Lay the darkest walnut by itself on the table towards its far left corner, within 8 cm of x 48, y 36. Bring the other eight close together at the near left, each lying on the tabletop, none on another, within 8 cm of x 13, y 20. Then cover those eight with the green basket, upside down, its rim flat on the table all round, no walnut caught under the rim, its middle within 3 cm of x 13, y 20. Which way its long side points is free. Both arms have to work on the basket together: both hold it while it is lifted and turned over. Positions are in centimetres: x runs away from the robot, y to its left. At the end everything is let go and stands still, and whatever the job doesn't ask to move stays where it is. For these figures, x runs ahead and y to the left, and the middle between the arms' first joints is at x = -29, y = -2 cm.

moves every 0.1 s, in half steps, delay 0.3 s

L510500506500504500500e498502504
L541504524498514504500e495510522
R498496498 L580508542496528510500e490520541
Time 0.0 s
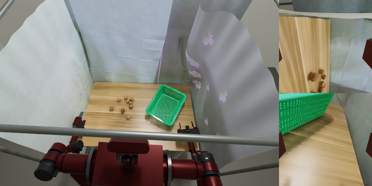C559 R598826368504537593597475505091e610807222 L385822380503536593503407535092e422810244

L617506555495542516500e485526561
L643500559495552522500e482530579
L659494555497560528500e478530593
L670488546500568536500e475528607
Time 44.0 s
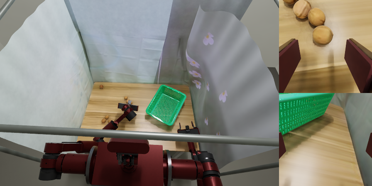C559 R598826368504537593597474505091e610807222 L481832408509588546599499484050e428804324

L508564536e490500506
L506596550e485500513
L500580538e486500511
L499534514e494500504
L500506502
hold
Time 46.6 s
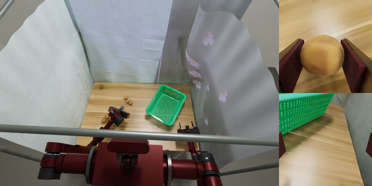C559 R598826368504537593597474505091e610807222 L466834394520589542592498460038e416814312

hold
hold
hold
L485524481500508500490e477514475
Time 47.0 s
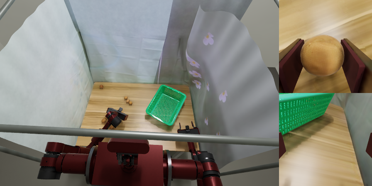C559 R598826368504537593597474505091e610807222 L464833391521589541590499457038e413816308

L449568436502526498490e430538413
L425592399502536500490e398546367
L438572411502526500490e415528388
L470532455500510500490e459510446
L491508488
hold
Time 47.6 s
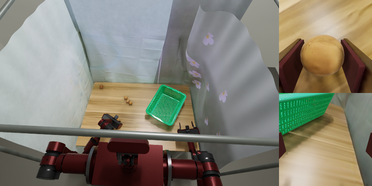C559 R598826368504537593597474505091e610807222 L453846377528588538581500441038e401822293

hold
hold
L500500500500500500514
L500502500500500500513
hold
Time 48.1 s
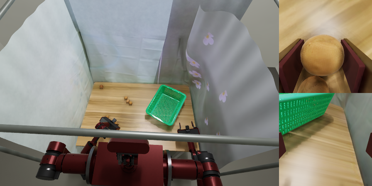C559 R598826368504537593597474505091e610807222 L450848373529588537579500439038e396823287

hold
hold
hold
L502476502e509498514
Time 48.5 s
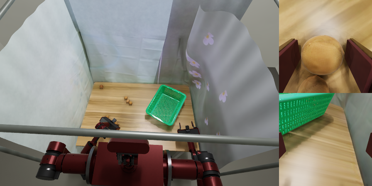C559 R598826368504537593597474505091e610807222 L450848373529588537579500439051e397823288

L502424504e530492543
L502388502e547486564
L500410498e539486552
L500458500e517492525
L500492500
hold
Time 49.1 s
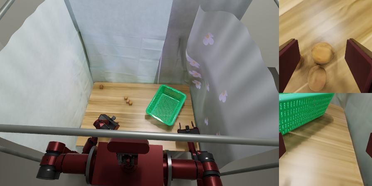C559 R598826368504537593597474505091e610807222 L451833373529588537579499439051e402822295

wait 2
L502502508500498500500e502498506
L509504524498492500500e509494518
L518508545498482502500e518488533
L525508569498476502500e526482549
